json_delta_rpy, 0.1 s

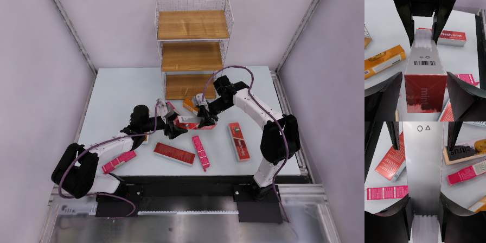R 278 -53 168, -22 81 -55, 97 26 -1, 34. L 260 18 188, 24 -96 -12, -97 -25 5, 67. Camera -173 9 947, 50 1 -86, 0 -100 -2

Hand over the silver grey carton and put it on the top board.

{"right": {"grip": 0.00}, "left": {"position": {"x": 0.7, "y": 1.1, "z": 1.0}, "rotation": {"roll": 0.1, "pitch": -0.2, "yaw": 0.2}, "grip": 0.29}}
